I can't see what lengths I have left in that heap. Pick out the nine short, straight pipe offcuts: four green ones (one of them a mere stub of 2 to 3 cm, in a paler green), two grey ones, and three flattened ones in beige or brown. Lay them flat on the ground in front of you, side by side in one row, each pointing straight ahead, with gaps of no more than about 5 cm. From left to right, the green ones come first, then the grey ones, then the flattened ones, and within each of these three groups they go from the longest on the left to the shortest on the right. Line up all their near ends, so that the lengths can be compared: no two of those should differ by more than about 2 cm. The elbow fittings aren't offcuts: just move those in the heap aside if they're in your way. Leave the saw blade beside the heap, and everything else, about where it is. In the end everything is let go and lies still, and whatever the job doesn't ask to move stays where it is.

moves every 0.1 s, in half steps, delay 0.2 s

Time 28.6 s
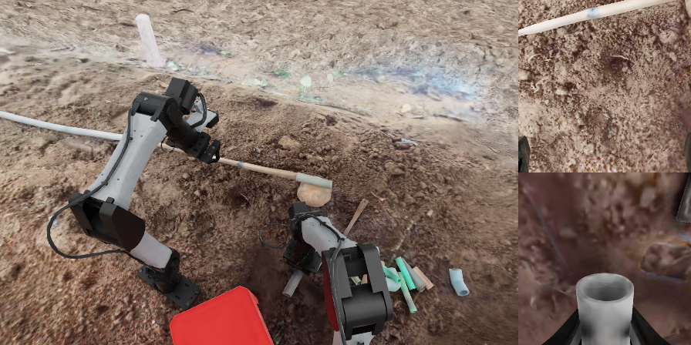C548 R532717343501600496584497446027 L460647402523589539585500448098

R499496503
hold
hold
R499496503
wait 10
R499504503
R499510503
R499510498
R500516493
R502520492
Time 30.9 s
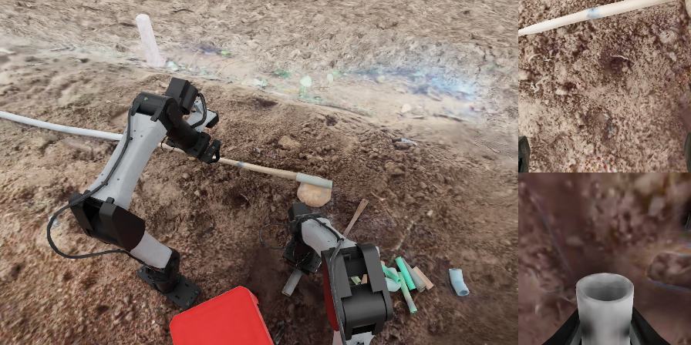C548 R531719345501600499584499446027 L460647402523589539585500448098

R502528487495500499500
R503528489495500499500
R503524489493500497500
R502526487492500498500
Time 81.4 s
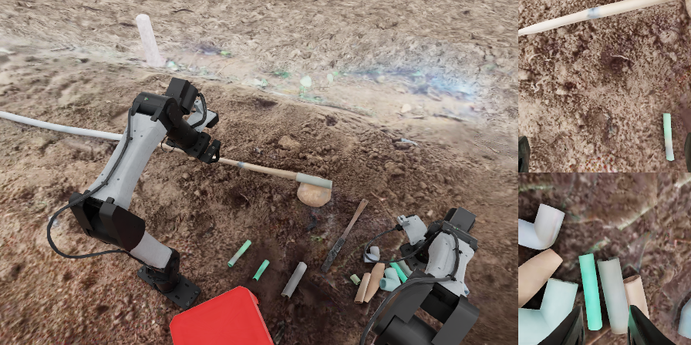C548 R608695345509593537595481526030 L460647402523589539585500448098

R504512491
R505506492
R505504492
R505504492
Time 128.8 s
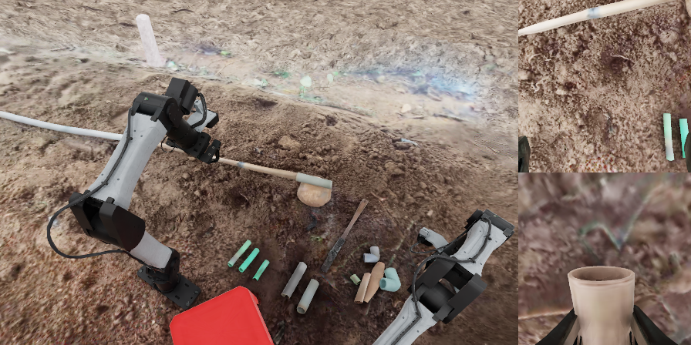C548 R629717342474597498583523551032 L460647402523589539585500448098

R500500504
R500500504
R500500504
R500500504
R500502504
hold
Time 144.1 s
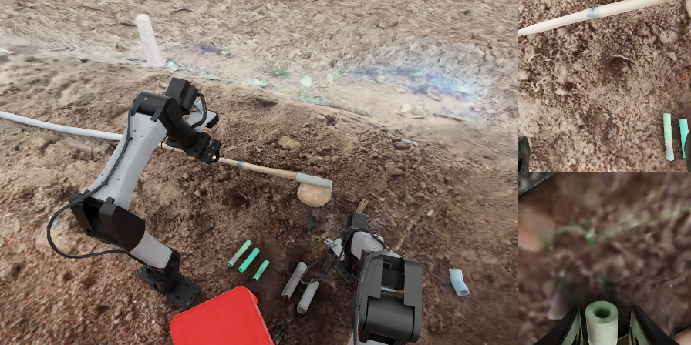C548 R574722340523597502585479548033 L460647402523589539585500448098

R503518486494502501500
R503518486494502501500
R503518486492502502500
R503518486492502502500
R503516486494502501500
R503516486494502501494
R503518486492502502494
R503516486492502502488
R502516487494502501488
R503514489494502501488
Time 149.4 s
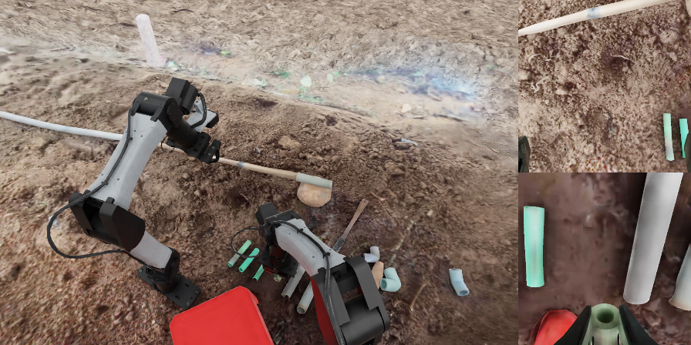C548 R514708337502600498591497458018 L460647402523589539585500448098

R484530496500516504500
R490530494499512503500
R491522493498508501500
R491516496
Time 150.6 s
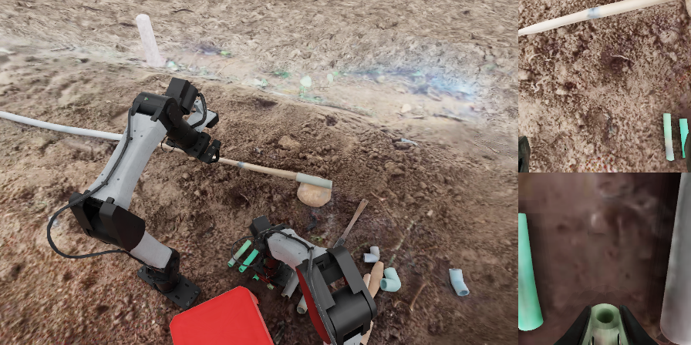C548 R510721336501600497585498447018 L460647402523589539585500448098

R490498499
R491498501
R491498501
R491498501
R491496501
R491496501
R491496501
R491496501
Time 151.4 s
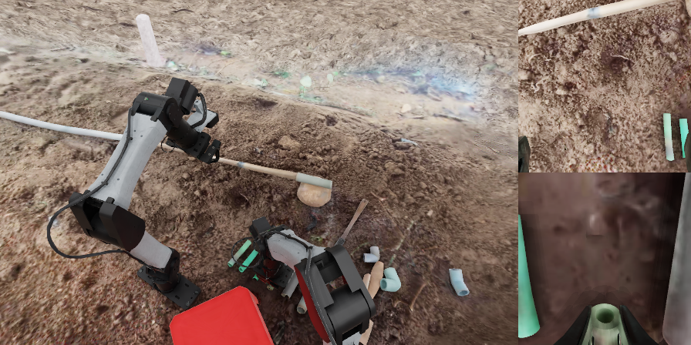C548 R510722336501600497585497447018 L460647402523589539585500448098

R491496501
R494496501
R497496502
R498496504
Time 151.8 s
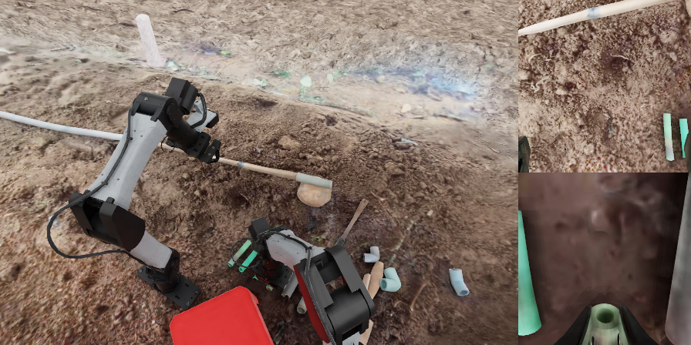C548 R510722335500600497584498447018 L460647402523589539585500448098

R499496503
R499498503
R499498503
R499496503
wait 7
R499504503
R499510503
R500510500
R502516496
R503522493
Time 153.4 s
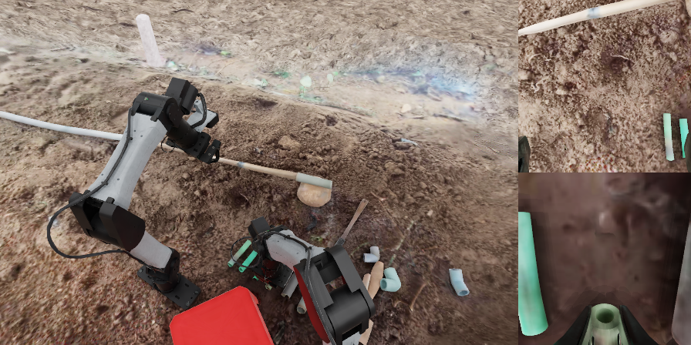C548 R509722337499600498584500446018 L460647402523589539585500448098

R505522492
R506524490
R504526491
R504524491
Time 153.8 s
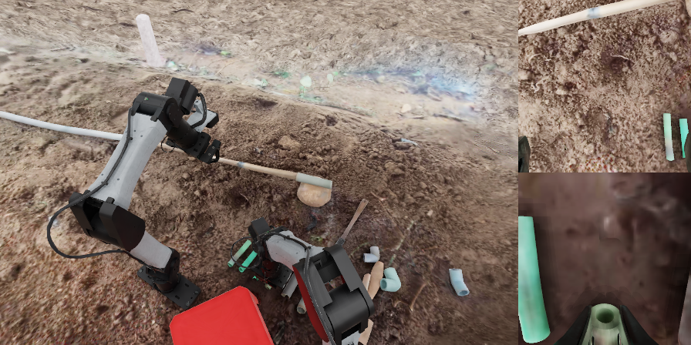C548 R509723337499600499584500446018 L460647402523589539585500448098

R500500500500500500500
hold
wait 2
R500500500500500500514
R500502500500500500511
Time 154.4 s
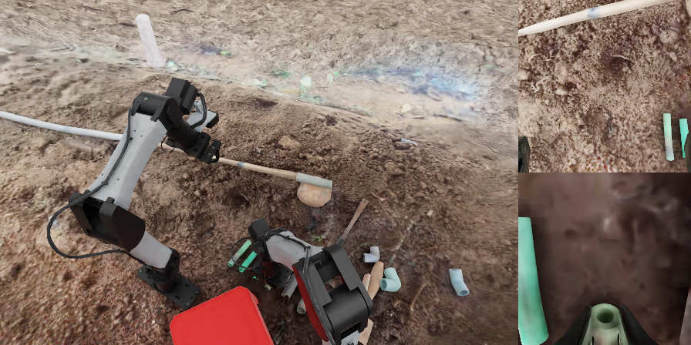C548 R509724337499600499584500446018 L460647402523589539585500448098

R500502500500500500506
hold
hold
hold
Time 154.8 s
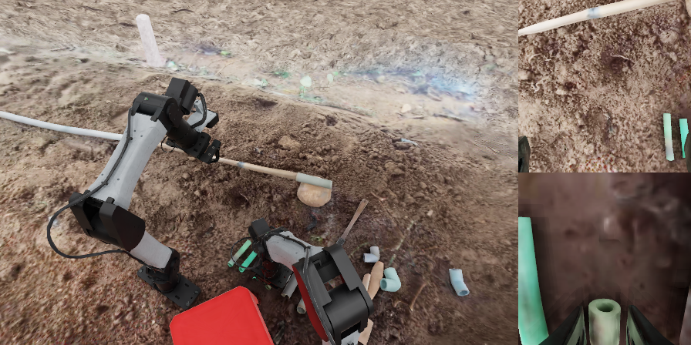C548 R509724337499600499584500446029 L460647402523589539585500448098

R494470513
R487438524
R492406530502500499500
R501390530504500500500
R532406518502500496500
R553416522507500496500
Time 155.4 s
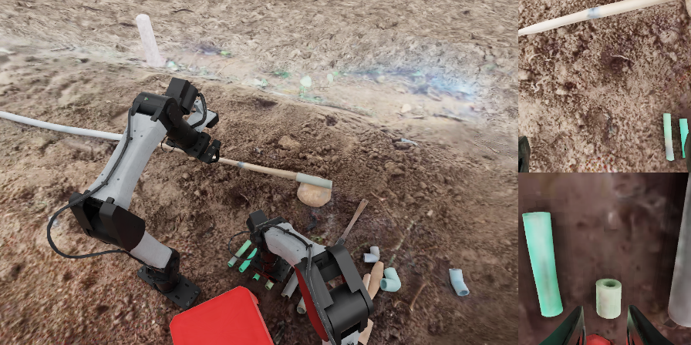C548 R509714337502600493584495446029 L460647402523589539585500448098

R574428523508500493500
R557448522508500493500
R562456521507498491500
R574458519504496491500
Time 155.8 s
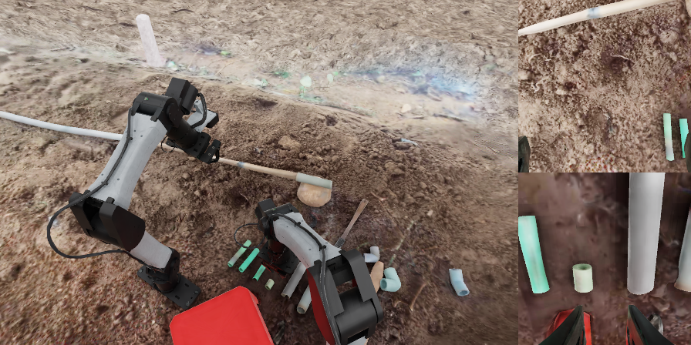C548 R515706338503600491583492445029 L460647402523589539585500448098

R593456519503498489500
R571460521508496490500
R568460520507494489506
R576458518503494486506
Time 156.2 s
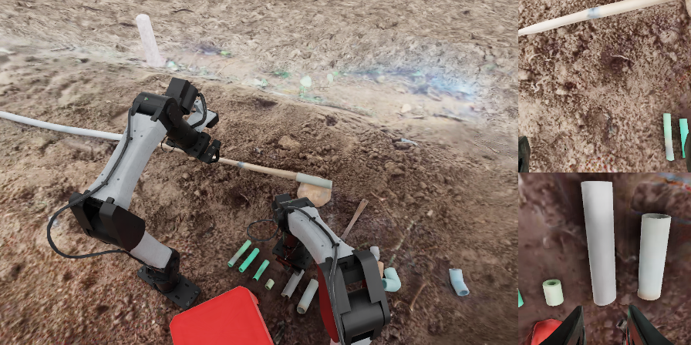C548 R527703338508599488581487444029 L460647402523589539585500448098

R596456520502496485500
R575462520504496488500
R574464519502494487500
R579462518499494487500
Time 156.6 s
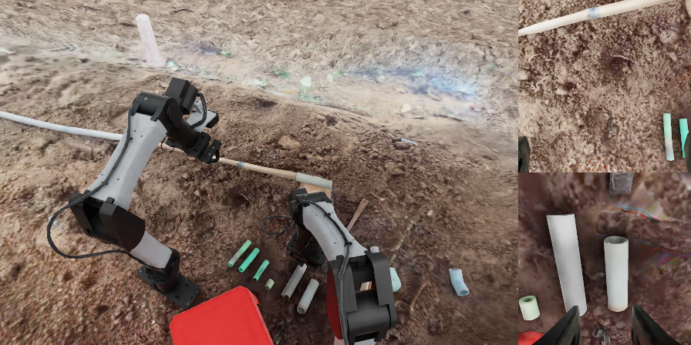C548 R538699339512598486581482444034 L460647402523589539585500448098

R596462520498496485500
R575474516498496485500
R575480513495494484506
R583476514494496485506
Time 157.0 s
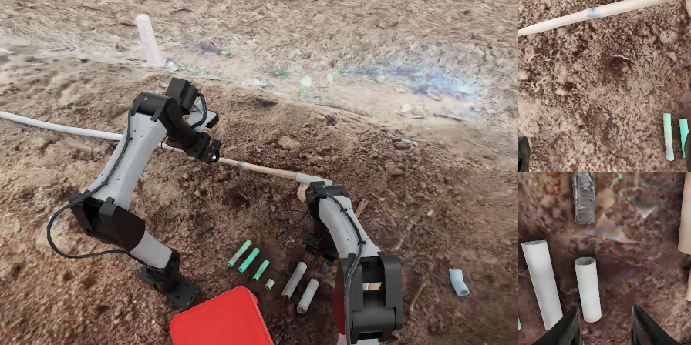C548 R549694341517597485579478443034 L460647402523589539585500448098

R598472516492498484500
R575478513495496487500
R574480511495494487500
R582480509494494485500
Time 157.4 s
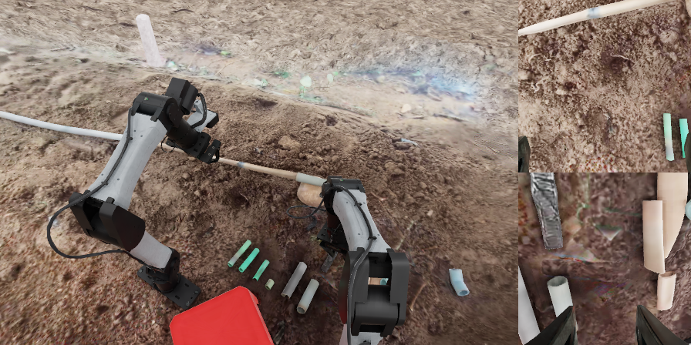C548 R560692343521596482578472444040 L460647402523589539585500448098

R588480510495496487500
R593484507494496485500
R588488508493496488500
R573490505493496488500
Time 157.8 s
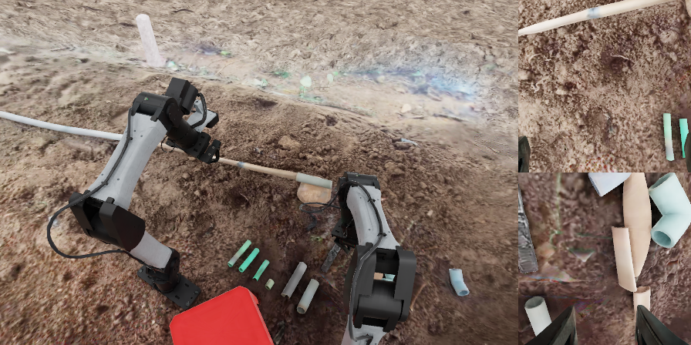C548 R569690344525595480577468444040 L460647402523589539585500448098

R564498501495496491500
R556504499496494493500
R554506500497496495500
R543506502497496495500
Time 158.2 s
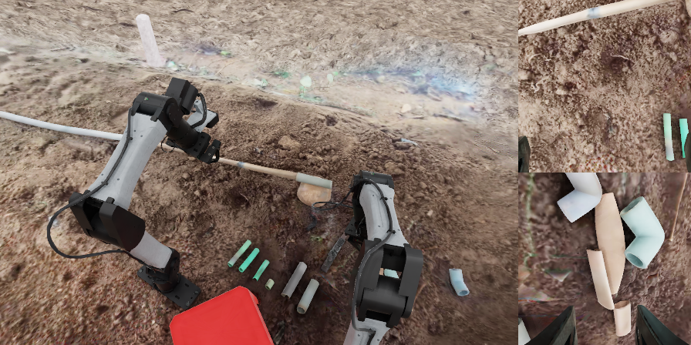C548 R579691344527594478576465445040 L460647402523589539585500448098

R532510499495496496500
R528512500
R527514498
R525518492495500496500
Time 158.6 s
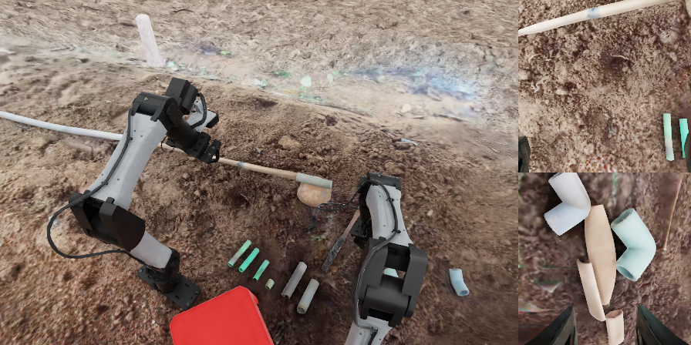C548 R582692345528594478576465446040 L460647402523589539585500448098

R521518488493500497500
R520520486493500497500
R518522487493500497500
R518516487493500497500
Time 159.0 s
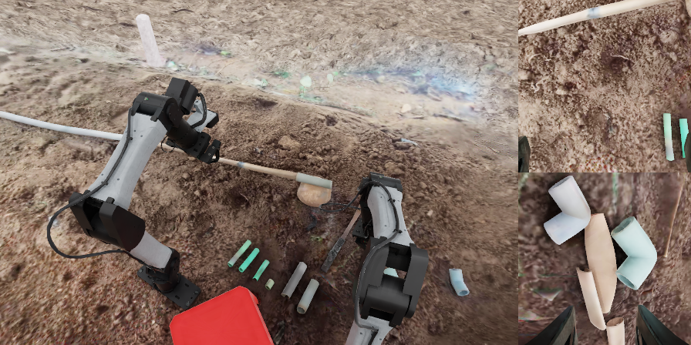C548 R584694346528594480576465446040 L460647402523589539585500448098

R516510488493500497500
R516508488493500497500
R516508488493498497500
R516508488493498497500
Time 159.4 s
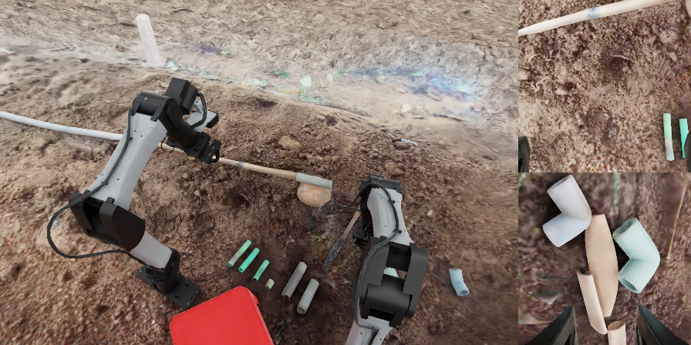C548 R584695346528594480576465446040 L460647402523589539585500448098

R517506490493500497500
R517504490493500497500
R517504490493500497500
R517504490493500497500
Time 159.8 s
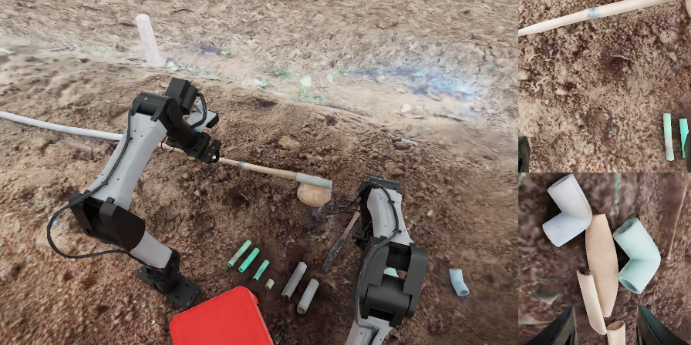C548 R584695345528594480577465446040 L460647402523589539585500448098

R517504490493500497500
R515504491495500496500
R512502493
R509500495
R504502495
R504502495
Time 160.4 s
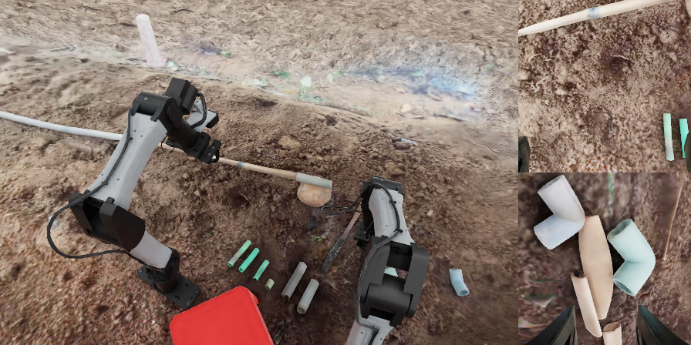C548 R585696345529593478576464446040 L460647402523589539585500448098

R504502495
R504502495
R504502495
R504502495
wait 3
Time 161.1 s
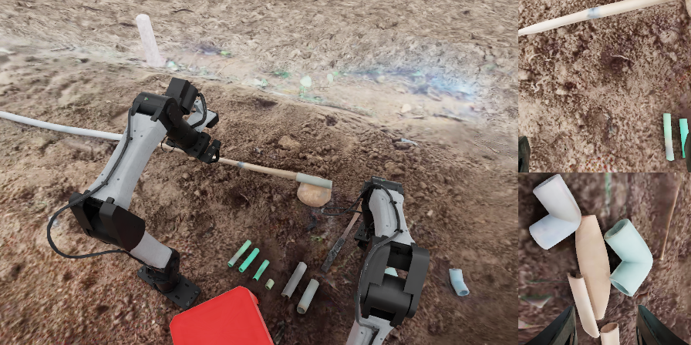C548 R586696344530593477576463447040 L460647402523589539585500448098

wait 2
R502518499501498502500
R502536496
R504558488502494503500
R504566488503492505500
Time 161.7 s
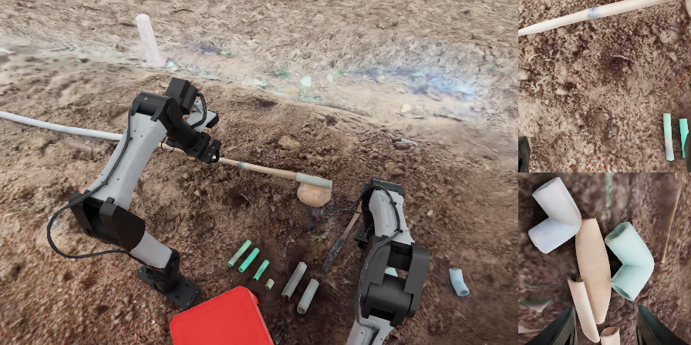C548 R587698344530593478576463447040 L460647402523589539585500448098

R501548486501492506500
R501534490501494506500
R501530495503496505500
R501530495503496505500
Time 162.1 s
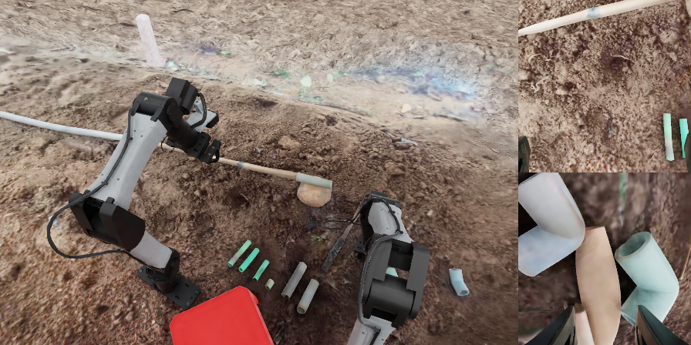C548 R588710342530593480578464449040 L460647402523589539585500448098

R497522495
R496518498
R498518501
R497520499
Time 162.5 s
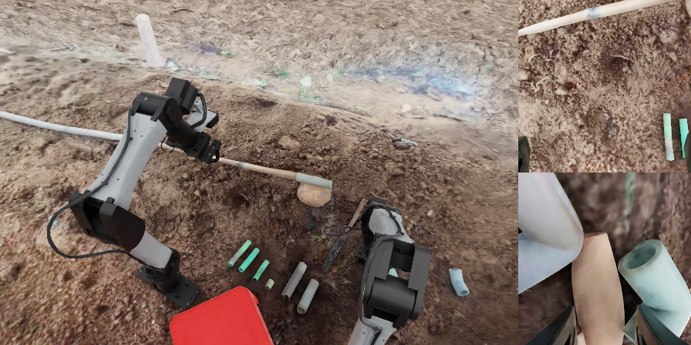C548 R589714341530593481579464450040 L460647402523589539585500448098

R498520497
R496518498
R497518499
R497520499
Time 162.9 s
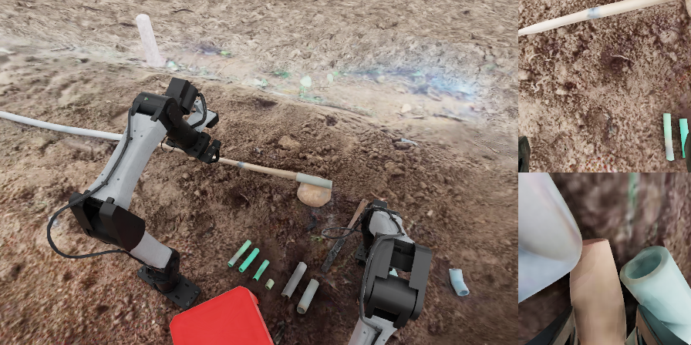C548 R590716341530593481579464450040 L460647402523589539585500448098

R496518498
R493512497
R495510499
R495510499
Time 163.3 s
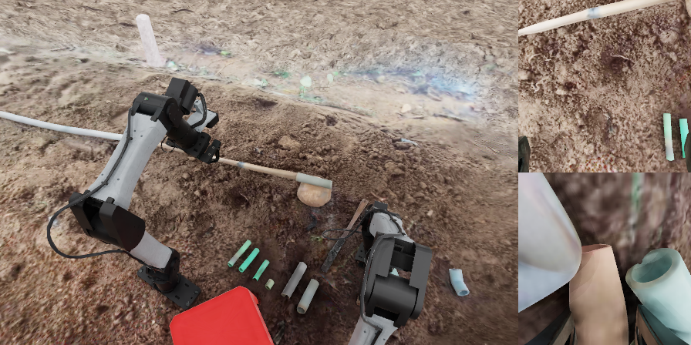C548 R591718341530593482579465450040 L460647402523589539585500448098

R495510499
R495510499
R493510497
R495510499
R495510499
R493510497500502504494
R493510497500502504494
R495510496499502503488
R497508495498502501488
R497508495497500502488
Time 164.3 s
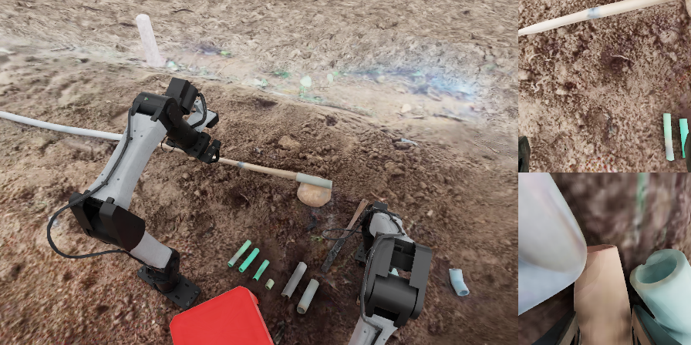C548 R590718341529594483580466450034 L460647402523589539585500448098

R497508495497500502494
R497508495498500501494
R497508495498502501494
R497508495497502502504
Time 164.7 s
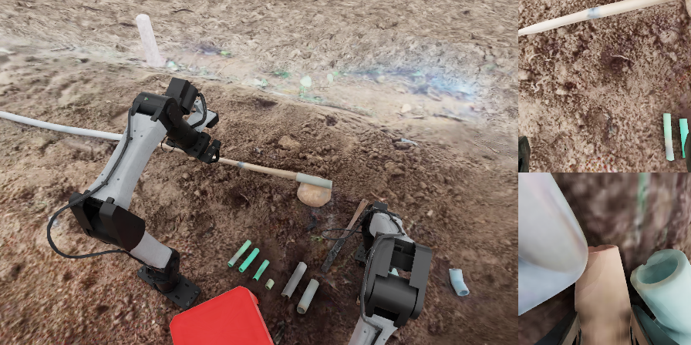C548 R590718341529594483580466450033 L460647402523589539585500448098

R497508495
R497508495
R498508497
R497508495
R497508495
R498508497
R504480507
R511454519
R514422527
R514400531510500497500
R488392514513500502500
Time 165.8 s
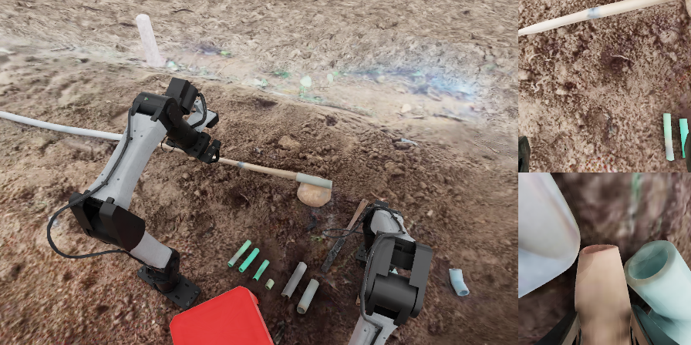C548 R591714341527594478580465451033 L460647402523589539585500448098

R466382502517500506500
R443402499525500511500
R426430500531500512500
R406464491525500518500
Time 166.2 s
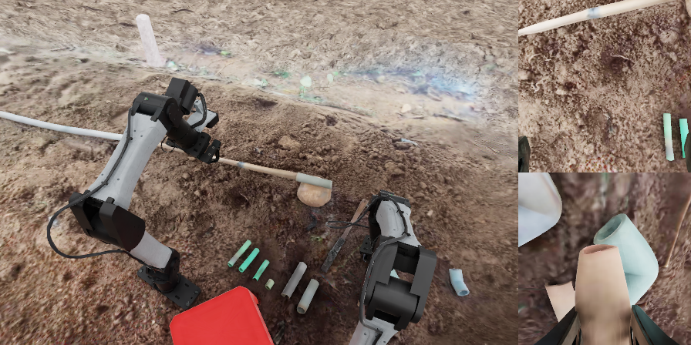C548 R589700338525594478581467451033 L460647402523589539585500448098

R395492481518500522500
R396502483519502524500
R398502482521502523500
R400508485521502523500
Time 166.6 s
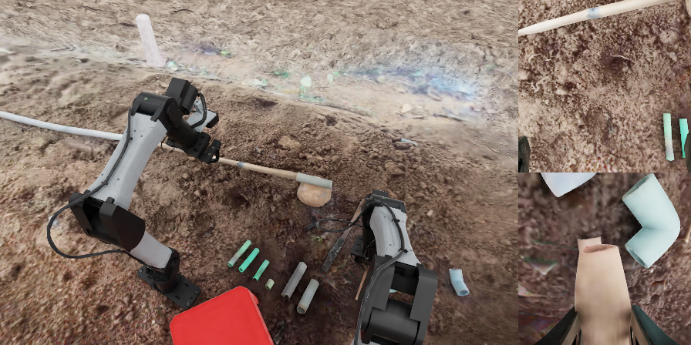C548 R576699334518597486584477450033 L460647402523589539585500448098

R403516486521502523500
R418516488517504520500
R429528491515504521500
R442536497514504520500
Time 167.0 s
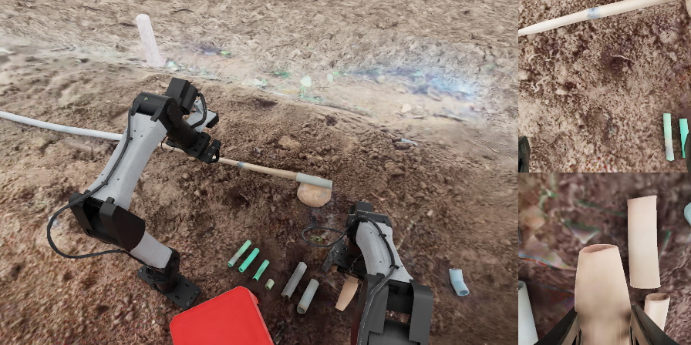C548 R563703330510599493585488449033 L460647402523589539585500448098

R452528498510502517500
R464524498508502514500
R474522506509500511500
R477522504507500508500
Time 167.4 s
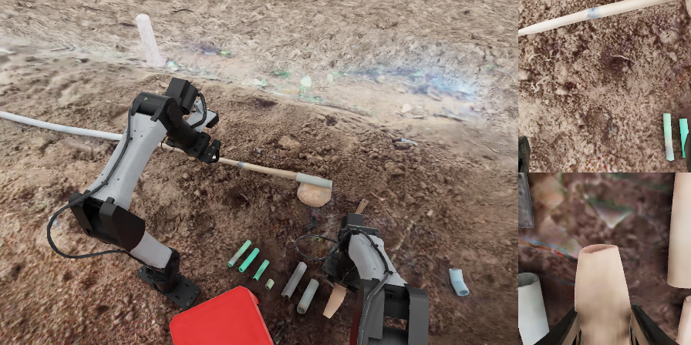C548 R558711329504600497585495448033 L460647402523589539585500448098

R479514503504500507500
R480514502502500508500
R480514505502500508500
R480516502501500506500
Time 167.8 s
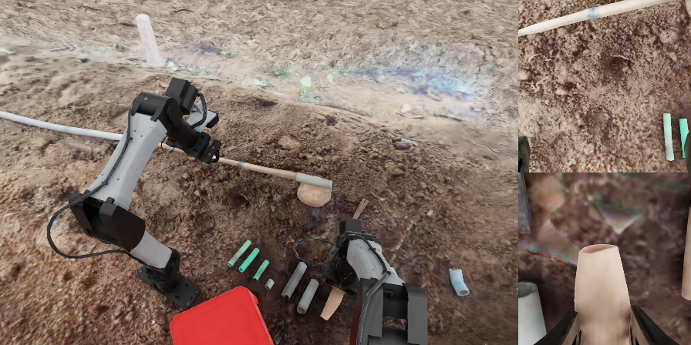C548 R558714329504600499585496447033 L460647402523589539585500448098

R480516502501500506500
R480512502501500506500
R480512502500500507500
R481514504500500507500
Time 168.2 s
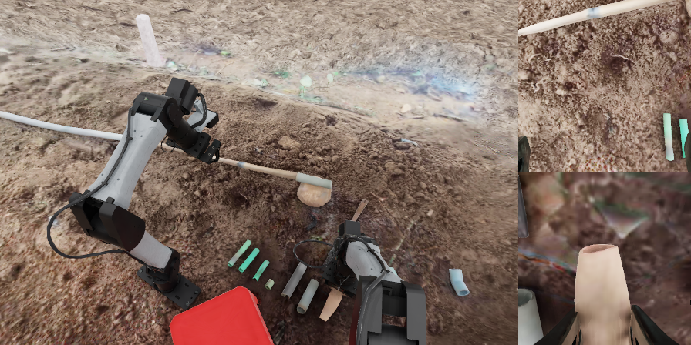C548 R558717329504600500585497447033 L460647402523589539585500448098

R481510504501500506500
R482504501501500506500
R481500504501500506500
R482498506501500506500
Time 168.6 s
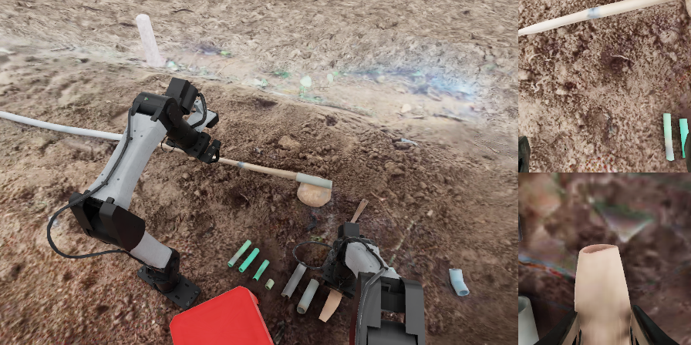C548 R558719329504600499585497447033 L460647402523589539585500448098

R482498506501500506500
R482498506501500506500
R482498506501500506500
R482498506503500505500
R485498506
R490498503
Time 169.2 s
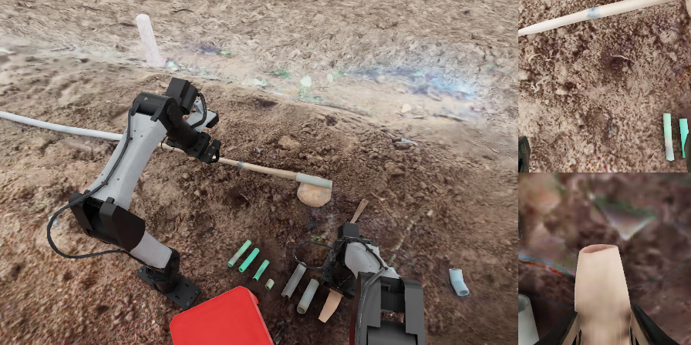C548 R557719329503600499585497447033 L460647402523589539585500448098

R493498504
R493498504
R493498504
R493498504
R495498503
R495496503
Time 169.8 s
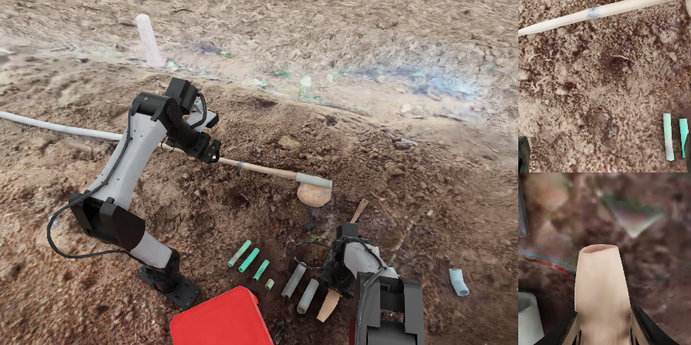C548 R556719329502600499585498447033 L460647402523589539585500448098

R497498502
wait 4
R500504500
R500508500
R499510498
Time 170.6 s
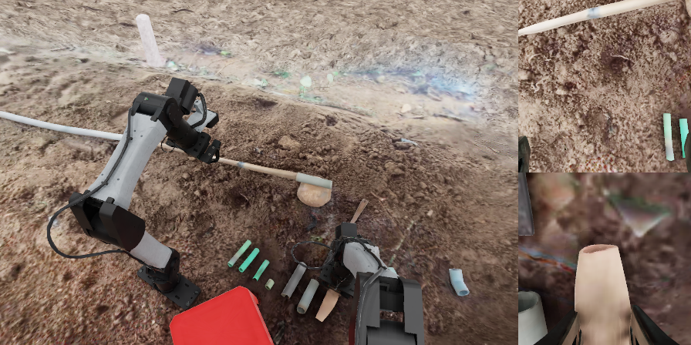C548 R556719330501600500585499447033 L460647402523589539585500448098

R500514496
R500518496
R499518494
R499518491
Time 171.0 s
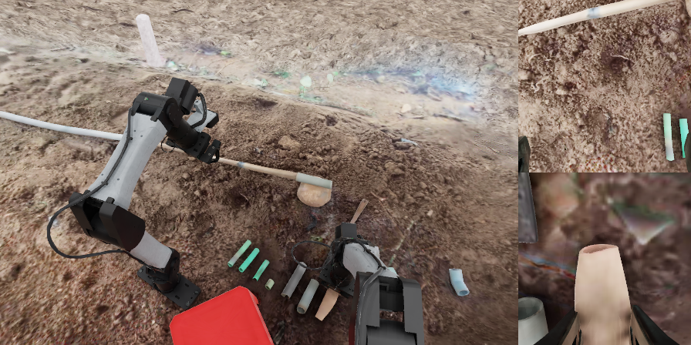C548 R556720331502600502585500447033 L460647402523589539585500448098

R499518494
R500500500500500500500
R500500500
hold
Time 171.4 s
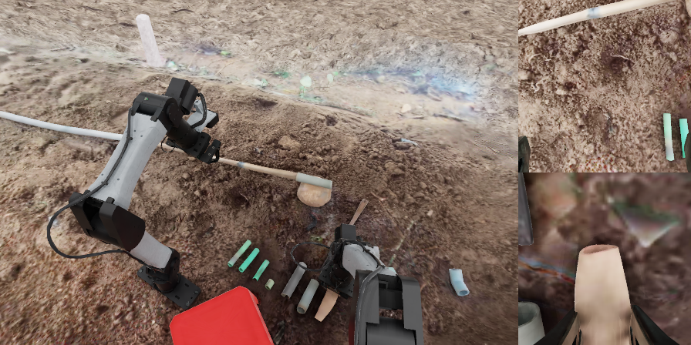C548 R556721330502600502585500447033 L460647402523589539585500448098

hold
R500500500500500500514
R500500500500500500511
R500500500500500500505
hold
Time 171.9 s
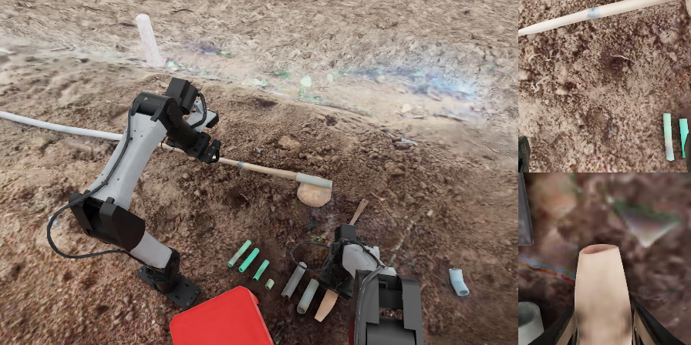C548 R556721330502600502585500447041 L460647402523589539585500448098

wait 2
R502468515
R505436527
R509402534506498506500
R511384533514498512500
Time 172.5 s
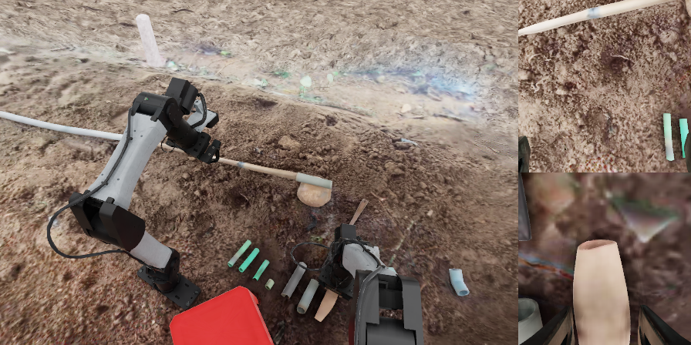C548 R555720330501600499585499447043 L460647402523589539585500448098

R532380514520494525494
R555378507526492536494
R569400503527490537489
R568422504528484535491
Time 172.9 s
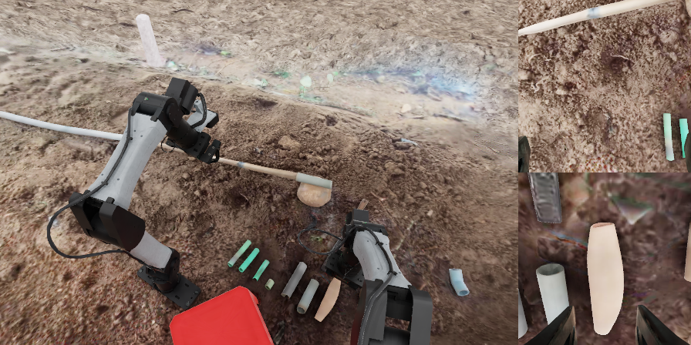C548 R558704331492600499584507446039 L460647402523589539585500448098

R554444505526482529500
R559458505523480526494
R559468502519482524494
R554474505516486516500
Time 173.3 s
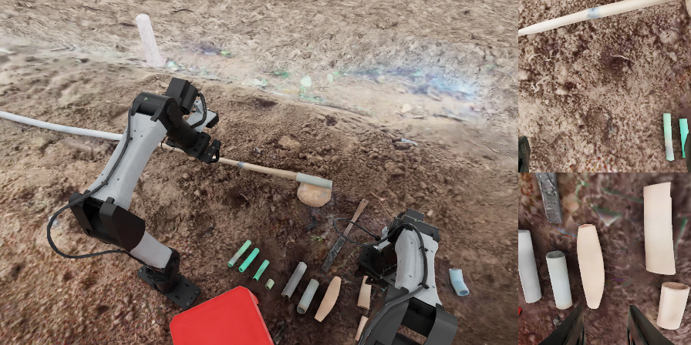C548 R569693329475596508581526447028 L460647402523589539585500448098

R546488507514488508500
R540498509512490504500
R540504504508492502500
R530500503507494500500
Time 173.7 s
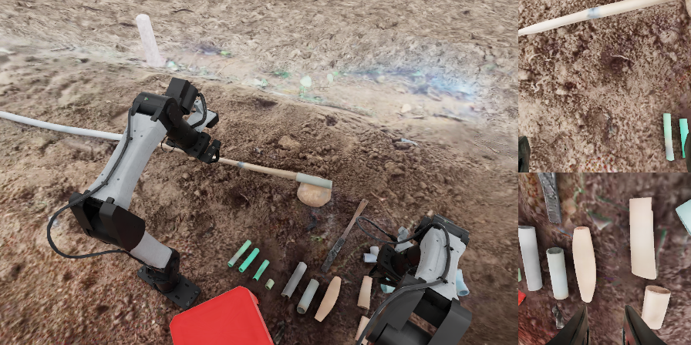C548 R577691328466593511580535452024 L460647402523589539585500448098

R520500507507496500500
R514504508506498499500
R513508506
R510512506
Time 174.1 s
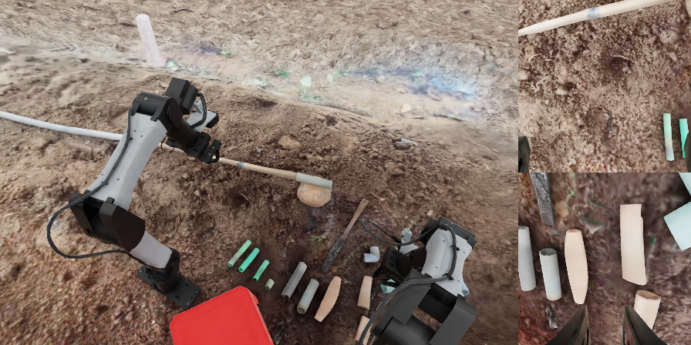C548 R580693328465593511581536454024 L460647402523589539585500448098

R507514500
R502518496
R500520496
R500516496
